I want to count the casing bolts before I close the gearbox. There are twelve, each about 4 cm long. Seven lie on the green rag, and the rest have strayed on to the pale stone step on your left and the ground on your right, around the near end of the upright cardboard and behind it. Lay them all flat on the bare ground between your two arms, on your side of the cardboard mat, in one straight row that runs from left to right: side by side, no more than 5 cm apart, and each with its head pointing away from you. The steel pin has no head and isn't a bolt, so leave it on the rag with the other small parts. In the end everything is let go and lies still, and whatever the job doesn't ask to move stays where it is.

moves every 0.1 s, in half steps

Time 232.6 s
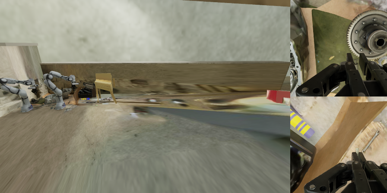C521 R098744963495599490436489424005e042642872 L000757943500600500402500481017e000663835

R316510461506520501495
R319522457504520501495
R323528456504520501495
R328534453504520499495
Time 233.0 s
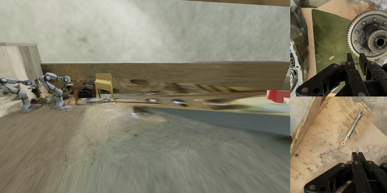C521 R072748959494599489428488432005e034648859 L000757943500600500402500481017e000663835

R332538452506520499495
R336542447506520499495
R340544444506520501495
R345544441506520501495e498580389
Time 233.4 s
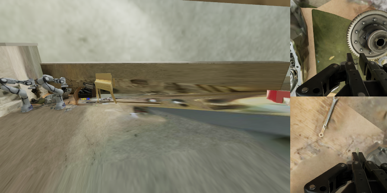C521 R047755953494599489421488439005e033655848 L000757943500600500402500481017e000663835

R350544439506520501495e507576395
R354544436508520502495
R357542433508520500495
R360540430508520502495
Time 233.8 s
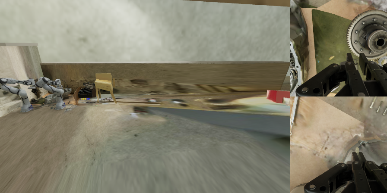C521 R023763944494599488416488448005e035661838 L000757943500600500402500481017e000663835

R362538428510520502495
R366538429510520502495
R368538429511520505495
R369538427511520505495e535550444
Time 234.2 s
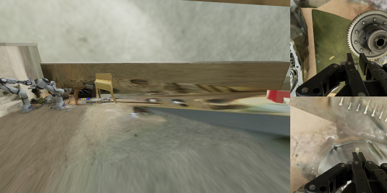C521 R002770932493599489411489457005e041665831 L000757943500600500402500481017e000663835

R367536427511520507495e525546452
R365538427511518507495
R365538427511518507495
R368542423508518508495
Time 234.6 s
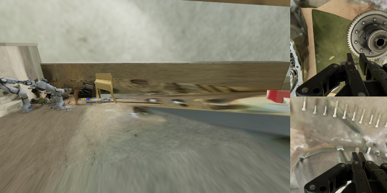C521 R000778919493599492407490465005e043669827 L000757943500600500402500481017e000663835

R367546417506520510495
R370552413506520512495
R370556411504520511495
R381556420502518511495
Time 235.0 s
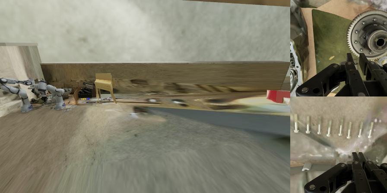C521 R000788904490599496404490473005e042674824 L000757943500600500402500481017e000663835

R389554430502516511495
R407550448500514510495
R420546464500512510495
R440542482502510509495
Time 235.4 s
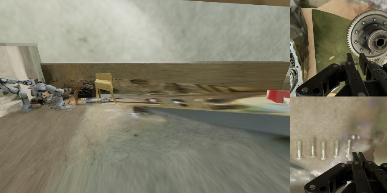C521 R000797893488599496403488479005e038677823 L000757943500600500402500481017e000663835

R454540494502508509495
R468532505505506507495
R477526513505504507495
R480518518506504508495e486528489
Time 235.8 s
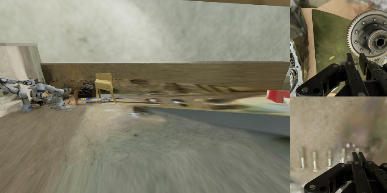C521 R000802891488599495403487481005e034679823 L000757943500600500402500481017e000663835

R481512520506502508495
R483506521507500506495
R483500519507500506495
R483498519506500508495
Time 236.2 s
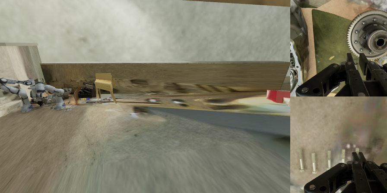C521 R000804891488599495402487482005e033679823 L000757943500600500402500481017e000663835

R483498519506500508495
R484498517506500508495
R488498518507498506495
R491500514505498503495
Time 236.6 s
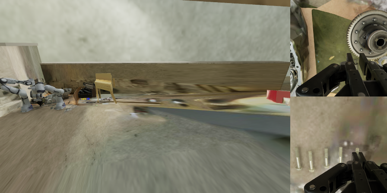C521 R000803892485599497403485482005e033680823 L000757943500600500402500481017e000663835

R495500511
R497500505
hold
R501500494
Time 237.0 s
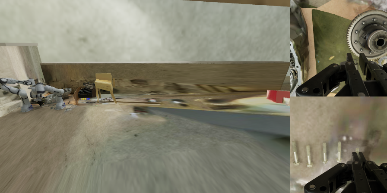C521 R000803894485599499403485481005e032682822 L000757943500600500402500481017e000663835

R504500493
R504500493
R504500493
R503498495
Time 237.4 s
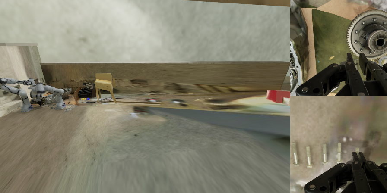C521 R000804894485599499403485481005e032683822 L000757943500600500402500481017e000663835

R503498497
R503498497
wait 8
R502504498
R503512497
R505516497
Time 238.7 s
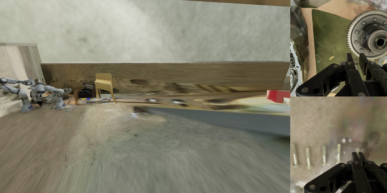C521 R000804893484599498403484482005e033683821 L000757943500600500402500481017e000663835

R504518499
R506518501
R505514505
R503512507500500498514
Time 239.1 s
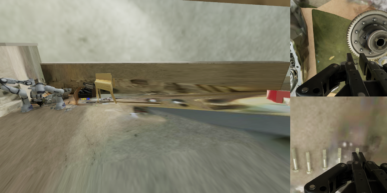C521 R000805892485599497403484482005e033683821 L000757943500600500402500481017e000663835

R502512509502500498512
R502510509502500498512
R502508509
R498492510
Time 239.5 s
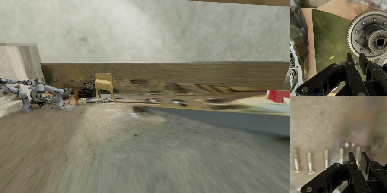C521 R000806892485599497403485482017e032683821 L000757943500600500402500481017e000663835

R496474507
R499444506
R503416505
R529386507501500494500
